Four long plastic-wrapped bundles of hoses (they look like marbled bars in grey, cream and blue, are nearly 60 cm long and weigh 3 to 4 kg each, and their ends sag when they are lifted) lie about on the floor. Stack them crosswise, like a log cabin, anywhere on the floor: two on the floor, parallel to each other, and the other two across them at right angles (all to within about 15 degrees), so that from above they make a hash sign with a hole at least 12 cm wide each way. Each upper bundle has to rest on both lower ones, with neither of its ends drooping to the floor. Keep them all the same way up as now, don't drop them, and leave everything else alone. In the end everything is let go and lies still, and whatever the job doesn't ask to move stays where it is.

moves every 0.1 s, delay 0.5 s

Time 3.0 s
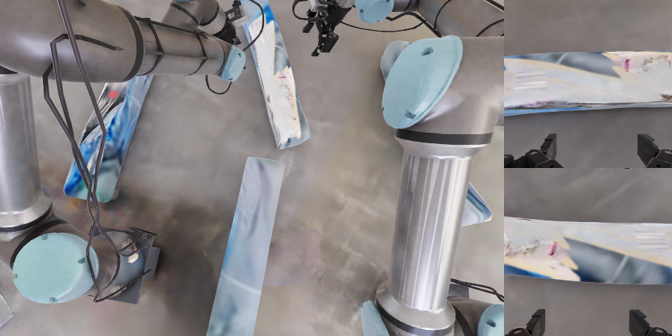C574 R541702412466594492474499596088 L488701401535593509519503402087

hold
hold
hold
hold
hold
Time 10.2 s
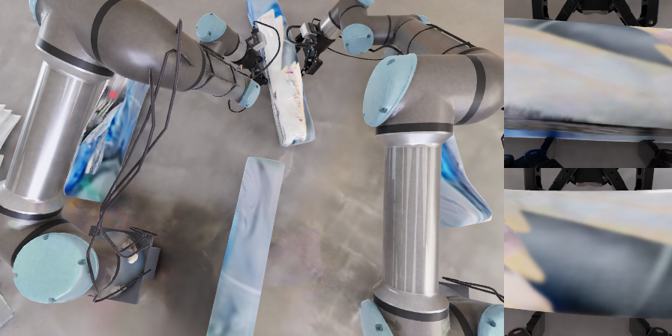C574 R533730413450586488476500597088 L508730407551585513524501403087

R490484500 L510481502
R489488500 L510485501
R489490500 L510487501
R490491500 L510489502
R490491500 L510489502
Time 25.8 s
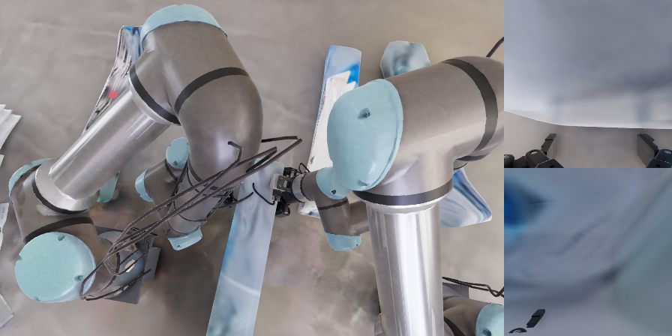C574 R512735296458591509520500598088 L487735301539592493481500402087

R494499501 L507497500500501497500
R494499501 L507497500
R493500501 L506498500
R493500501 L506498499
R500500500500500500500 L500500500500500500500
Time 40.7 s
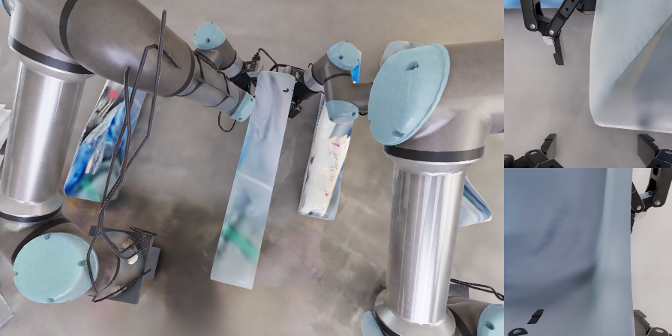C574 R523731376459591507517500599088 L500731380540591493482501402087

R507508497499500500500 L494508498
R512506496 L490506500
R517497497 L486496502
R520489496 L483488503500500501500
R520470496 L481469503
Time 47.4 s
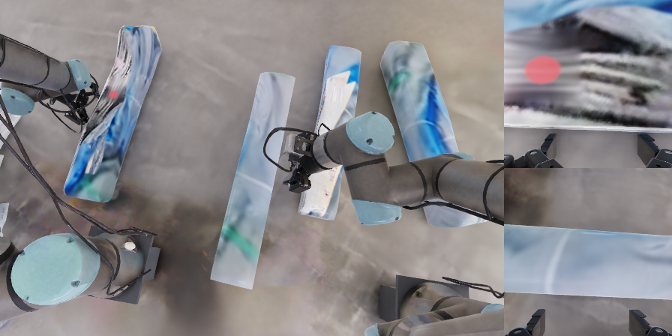C574 R521693306463593507517500599088 L363734368537592494483500401087

L533499495
L533499495
L532498496
L532498496
L531498496501501499500
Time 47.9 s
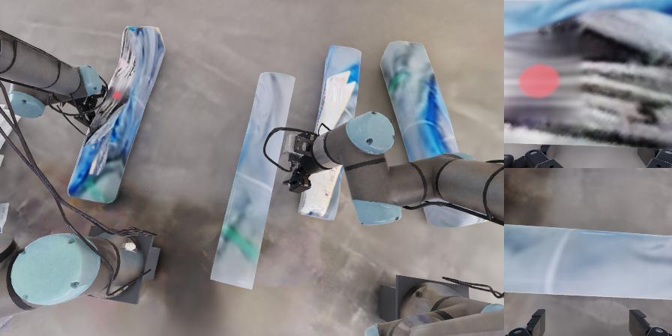C574 R521693306463593507517500599088 L369736367537593493483500402087

L531498496
L531498497
L531498497
L531498497
L531498497
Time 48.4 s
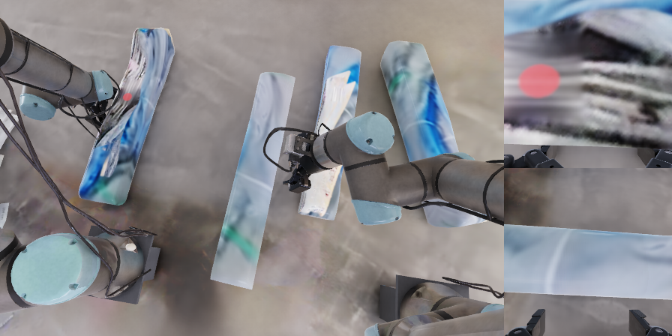C574 R521693306463593507517500599088 L379736366537593492482499402087

L531498496500501500500
L531498496
L531498496
L531498496
L531498496
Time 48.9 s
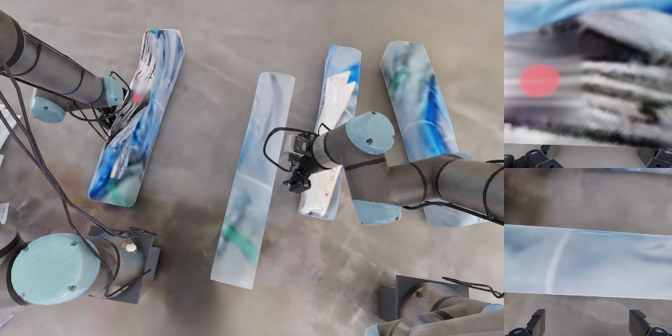C574 R521693306463593507517500599088 L388736365537592492481500402087

L531498496500501499500
L532498496
L532498497
L532498497
L531498497
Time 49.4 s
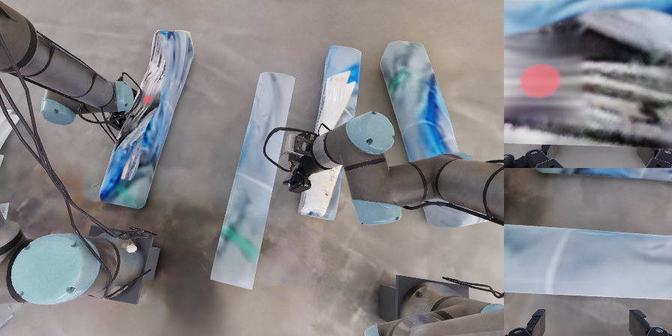C574 R521693306463593507517500599088 L396736364537593492481499402087

L531498496501501500500
L531498496
L531498496
L531498496
L531498496
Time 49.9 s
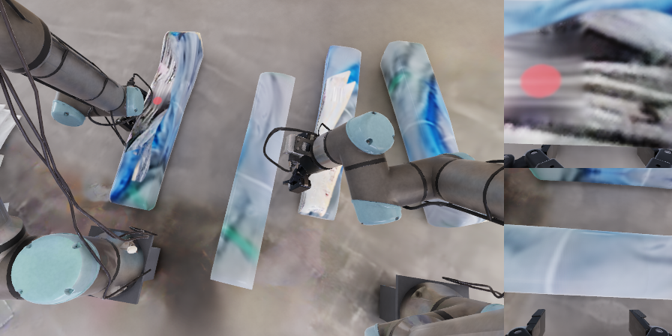C574 R521693306463593507517500599088 L405736363537592491480499402087

L529498497
L527498497500501499500
L522499498
L517499498
L512499499
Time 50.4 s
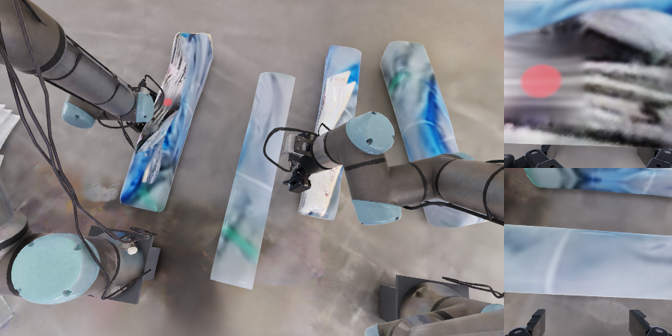C574 R521693306463593507517500599088 L413736362537593492480499402087

L508499499
L506499499
L504499499
L504499499
L503499499
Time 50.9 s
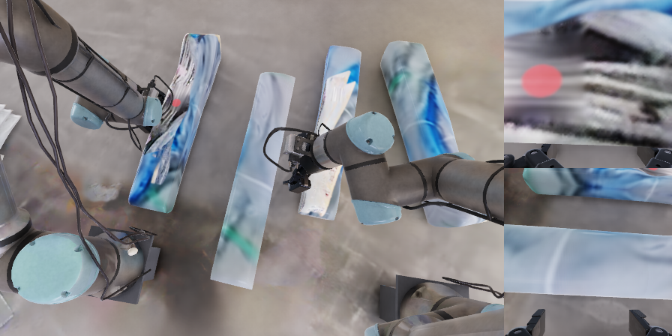C574 R521693306463593507517500599088 L420736361537593491479499402087

L503499499
L503499500
L503499500
L503499500
L503499500
L502499500
L502499500
L502499500
L502499500
L504499499
L506500499
L511499499
L516499498
L521499498
L525500497501501499500
L527500497
L528500496
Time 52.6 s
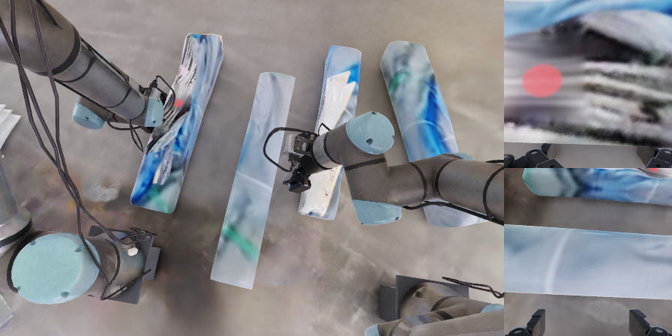C574 R521693306463593507517500599088 L422736361537593491479499402087

L529499496
L529499496
L529499496
L529499497500501500500
L529499497
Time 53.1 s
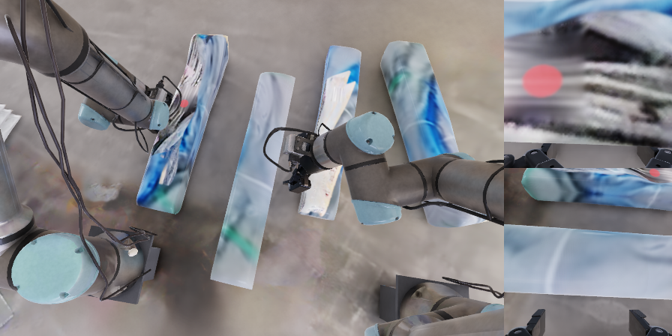C574 R521693306463593507517500599088 L426736361537592491478500402087

L529499497
L527499497
L526500496
L521500497
L516500498
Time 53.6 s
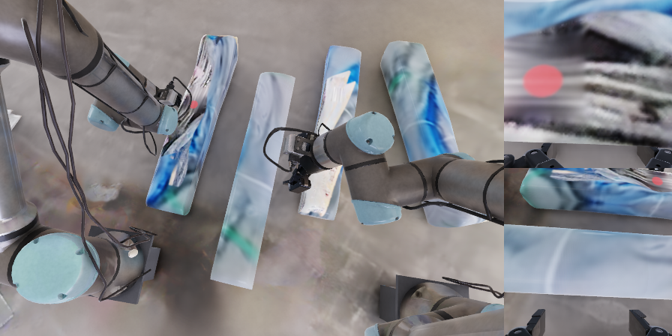C574 R521693306463593507517500599088 L434736360537592492478500402087

L504500500
L494500502
L485490504
L479481505
L481458505
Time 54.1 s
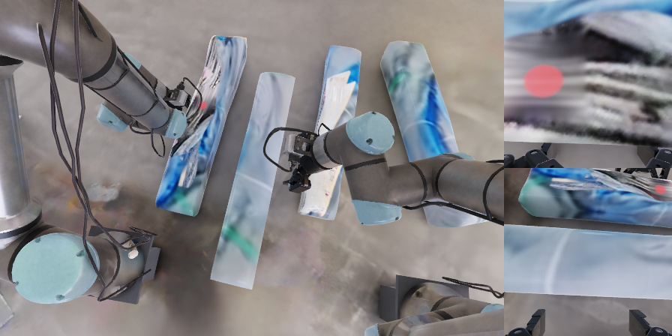C574 R521693306463593507517500599088 L442736359537593491477500403087

L485438504
R499500499 L491419501
L496406499
R498500498 L504403490
R498500498 L510404482
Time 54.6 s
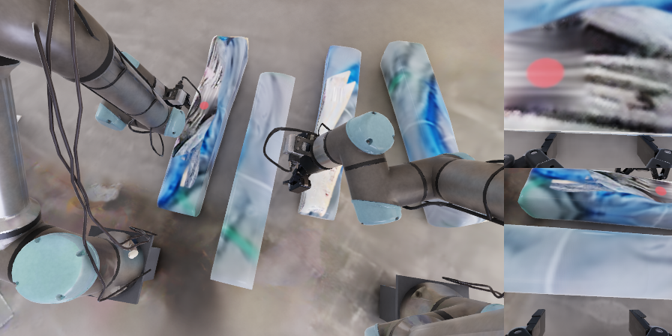C574 R521693306463593507517500599088 L441734360537592491477500403087

R497500497500501500500 L521422468
R497500496 L529439457
R496500495 L538461445
R496500494500502500500 L545477436
R495499494 L551488429500499500500
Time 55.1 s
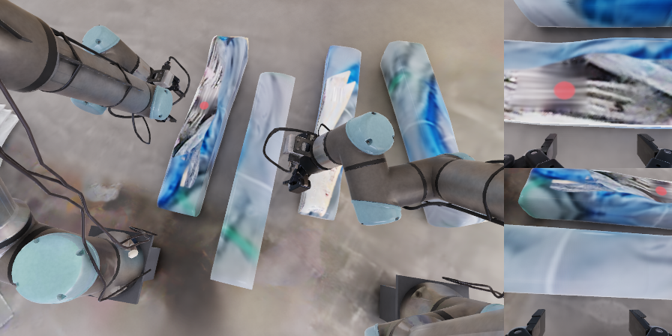C574 R521693306463593507517500599088 L438710360537592491477500403087

R495499494 L555494424
R495499494500502500500 L556497422
R496499494 L555498422500498500500
R496499495 L552499426
R496499495 L548499431
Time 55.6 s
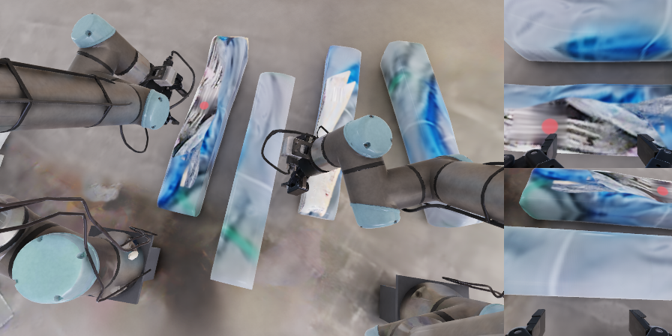C574 R520693305463593507518500598088 L448693347537592491477500403087

R497499496 L540499442
R498499497501501500500 L534499451
R499499499 L523499465
L516500477
L509500487
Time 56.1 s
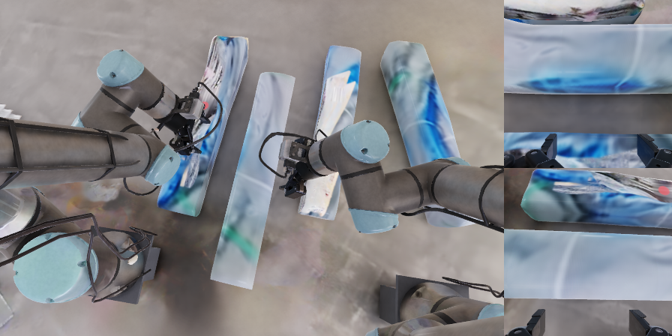C574 R519693303463593507520500598088 L465692325537593492479500402087

L505500493
L502500496
L501500498
hold
hold
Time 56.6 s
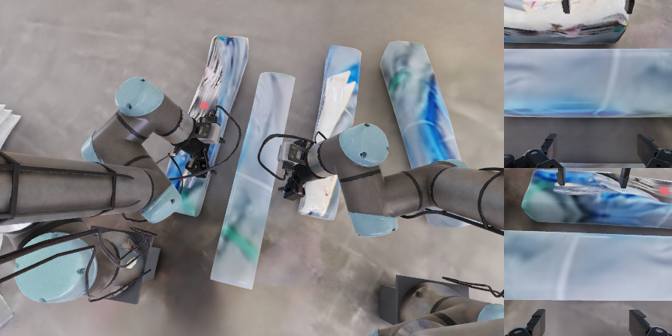C574 R518693302463593508521500598088 L475692312537593492479500402087

hold
R499504499 L501503499
R499508499 L503507499
R499520499 L506519498
R499531499 L509529497
R499544499 L512543496
R498554499 L513553495
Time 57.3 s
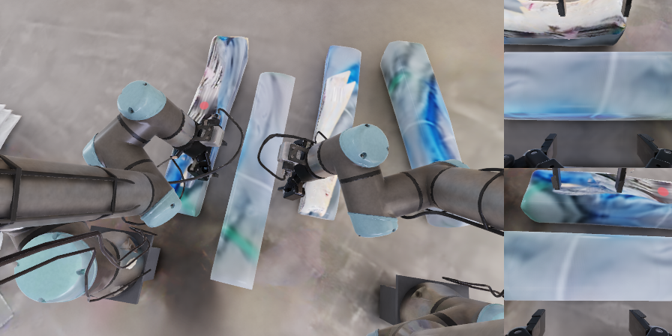C574 R518692302463593509521499598088 L476692311537592492479500402087

R497564499 L513563495
R496571499 L511570496
R494574500 L509573497
R493575501 L507575498
R492571501 L505571498
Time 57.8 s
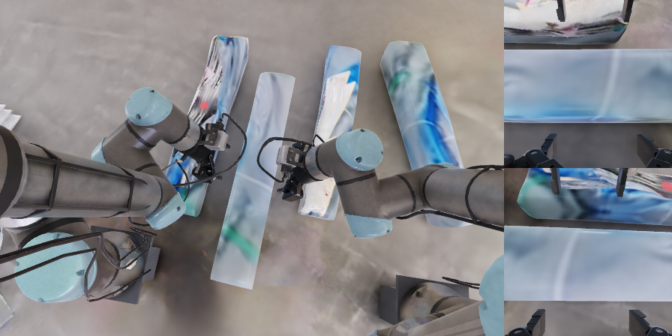C574 R518699302463593509521499598088 L478698310537592492479500402087

R492566501 L503566499
R493554500 L502554499
R494544500 L502544499
R494531500 L502530499
R493521501 L502520499
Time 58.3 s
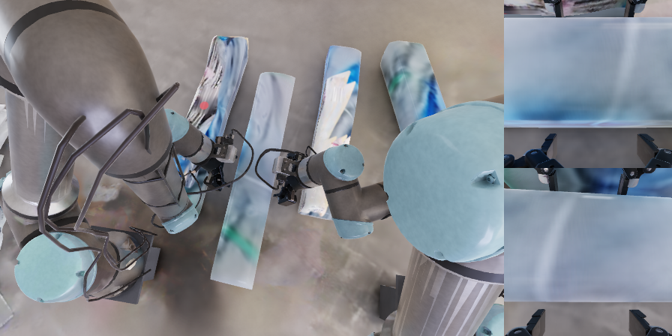C574 R516719302463593509521499598088 L482719309537592492479500402087

R491513501 L502512499
R489507502 L503507499
R488504502 L504504500
R487503502 L504503500
R488502502 L504502500
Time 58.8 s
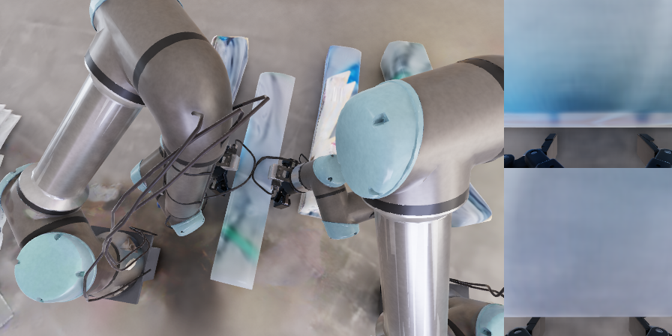C574 R514734303463593509521499598088 L483733309537592492479500402087

R489502502 L504501499
R491501502 L504501499
R493501501 L503501499
R495501501 L503500500
R495500501 L504500500
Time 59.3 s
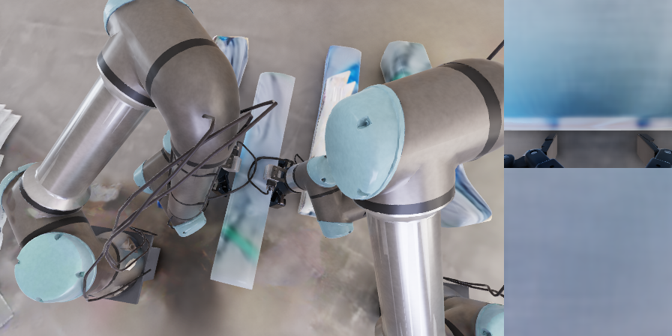C574 R511736303463592509521499598088 L484736309537592492479500402087

R495499501 L504499500500500499500
R494498502 L505499500
R494497502501499503500 L505498500
R493497502501499504500 L506498500500500498500
R493495502502499506500 L506496501500500496500
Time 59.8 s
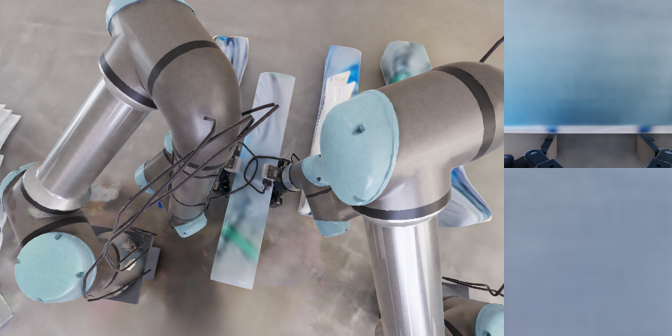C574 R509737304464593508521499598088 L484736308537593492480500402087

R492494503502499509500 L507495501500500495500
R492493503503499511500 L507494501500500494500
R491492503503499512500 L507493501500501494500
R491492503503500511500 L507493500499501494500
R491492503503500510500 L507493500499501495500
R492493502502500508500 L507494500499501495500
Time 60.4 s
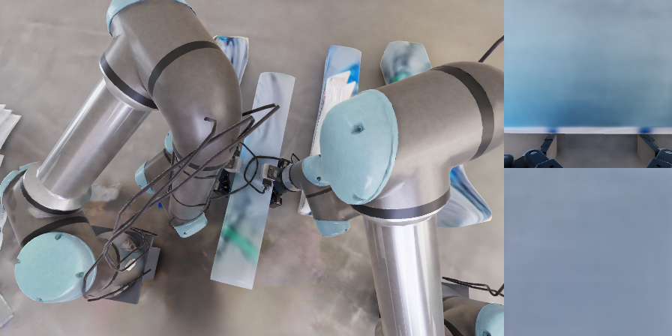C574 R509737304463592508521500598088 L484736308537593492480500402087

R492493502502499506500 L507494500500501496500
R493494502502499504500 L507495500
R493495502501499503500 L507496500
R493495502501499503500 L507496500
R493496502 L507497500
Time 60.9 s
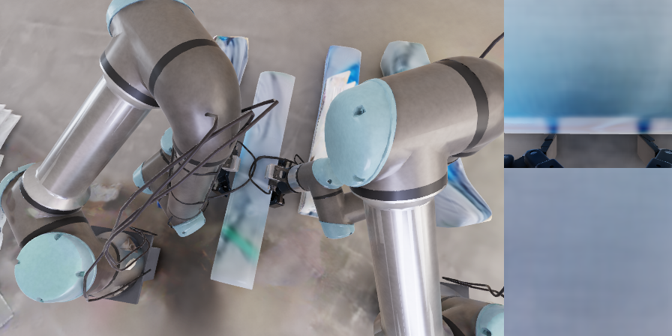C574 R508736304455589510521500598088 L484735308540591492480500402087

R493496502 L507497500
R493496502 L507497500
R493496502 L507497499
R493496502 L507497499
R493496502 L507497499
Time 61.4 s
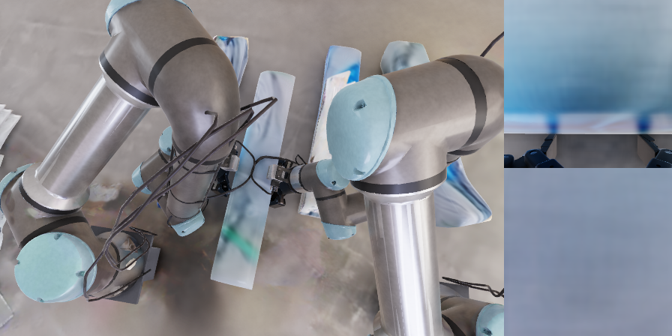C574 R508735304451586511521499598088 L485735308542590492480500402087

R493496502 L507497499
R493496502 L507497499
R493496502 L507497499
R493496502 L507497499
R493493502 L507494500
R493491502 L507491500
R494483502 L507484500
R494476502 L507477500
R493468503502500503500 L507469500499500496500
R493462502502500504500 L507463500499500495500
R493457502502500505500 L507458500499500493500
R493455502502499506500 L507456500498500491500
R493456502502499507500 L507457500498501490500
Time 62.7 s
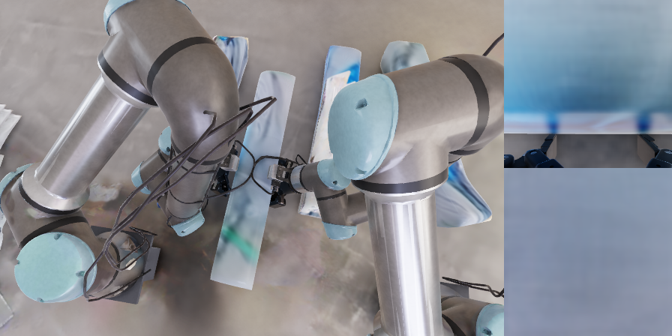C574 R508734304451586511521500598088 L485734308542590492479501402087

R493458502502499508500 L508459500498501490500
R493465502502499507500 L508465500499501491500
R494472502502500506500 L508472500499501493500
R494480502502500504500 L507479500499501494500
R494486502501500503500 L507485500500501496500
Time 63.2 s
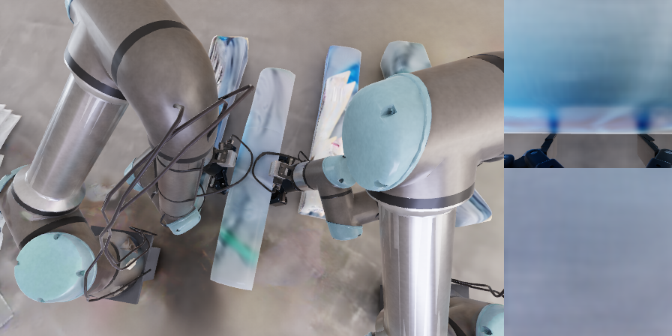C574 R507725304448585512521499598088 L485724308546588491480500402087

R495490502 L507489500500500497500
R495492502 L507492500
R495493502 L507493500
R495494502 L507494500
R495494502 L507494500
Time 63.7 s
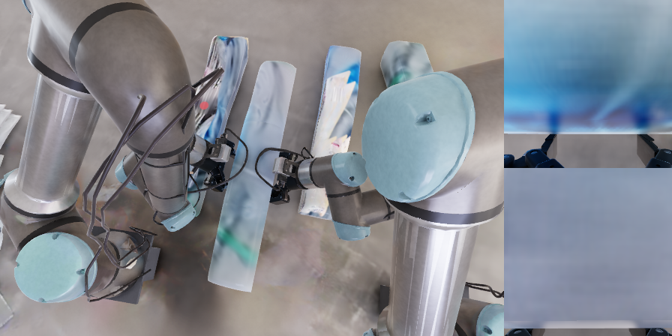C574 R507717304444582512521499598088 L485717308552585489480500402087

R495495502 L507494500
R495495502 L507495500
R495495502 L507495500
R495495502 L507495500
R495495502 L507495500
R495495502 L507494500
R495495502 L507494500
R495495502 L507494500
R495495502 L507494500
R495495502 L507495500
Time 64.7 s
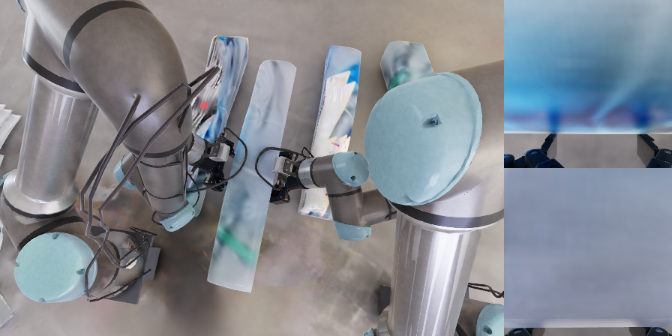C574 R507716304444582512521500598088 L485715308553584489480500402087

R495495502 L507495500
R495495502 L507495500
R495491503 L507491501
R495487503 L507487502
R496476506502501503500 L508475506500503497500
R497466508501503503500 L509465509500505498500
R498454513502507504500 L511452516500508497500
R500444517502509504500 L512442522500511497500
R501438523502513504500 L515434531500514497500
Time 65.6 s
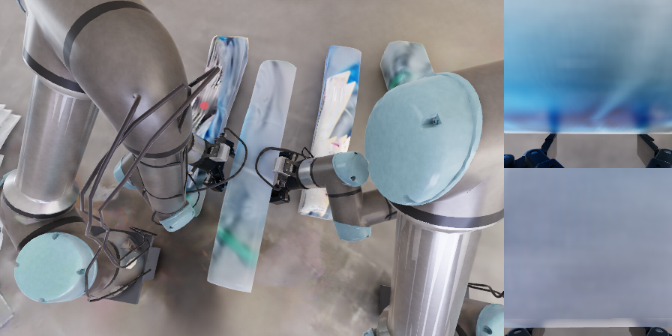C574 R507716304444582512521500598088 L485715308553584489480500402087

R502434528502516504500 L516429537500517497500
R504435534502520504500 L519430544500520497500
R505438538502522504500 L521433550500523497500
R506448544502525504500 L524444556500525498500
R507458548502527503500 L526455561500527498500
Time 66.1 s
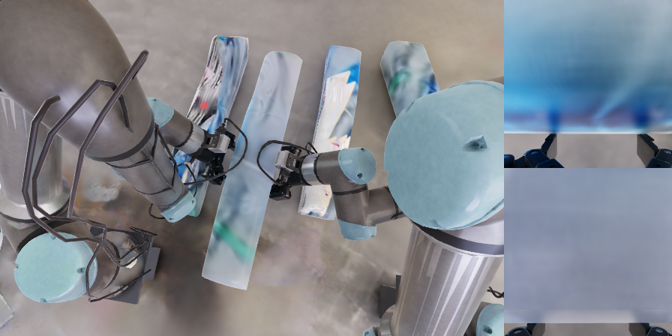C574 R508706306443580516526499597088 L486706312553584486474500403087

R507470552502529503500 L528468565500529499500
R507478555502531502500 L529479567500531499500
R506484558503532502500 L530488569500532499500
R505488560503532502500 L530493569500533500500
R504489562502533502500 L531496570500534500500
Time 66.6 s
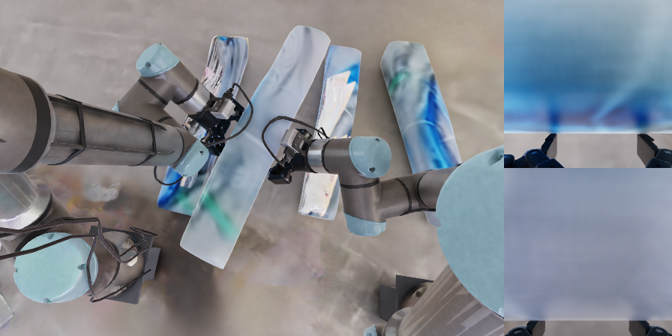C574 R509691315444579527543499590088 L489691324550583477457500410087

R504489564502533502500 L531497570500534500500
R504489565502533502500 L532498569500534500500
R503489566502533502500 L532498568501534500500
R503488567502533501500 L531498566501533500500
R503488567502533501500 L531499564501532500500
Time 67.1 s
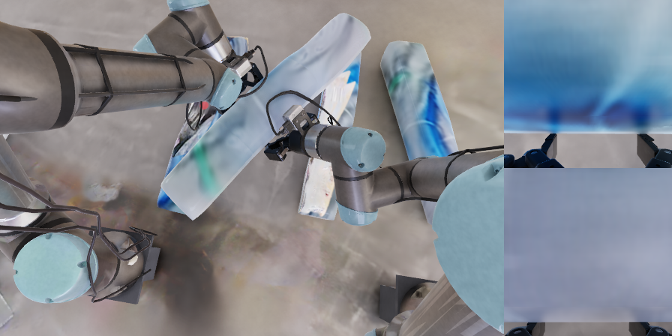C574 R513686329455578543569500572088 L496684344540584463432500427087

R503488566502532501500 L530499561501531500500
R503488564502531501500 L529499558500530500500
R503490561502529501500 L528501553500528500500
R503493559502527501500 L526503549500527500500
R503498555502524501500 L523508544500524500500
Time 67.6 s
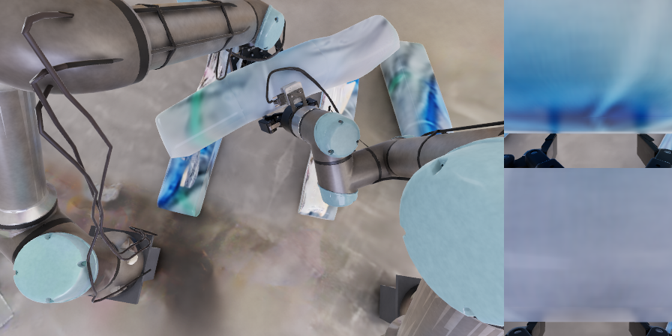C574 R515686348474578557591500542088 L506684368522585452409500458087

R503504551502522501500 L521514539500522500500
R503512544501519501500 L518520532500519500500
R503518539501516501500 L516525527500516500500
R502522531501512500500 L512529520500512500500
R502525525501509500500 L510532514500509500500
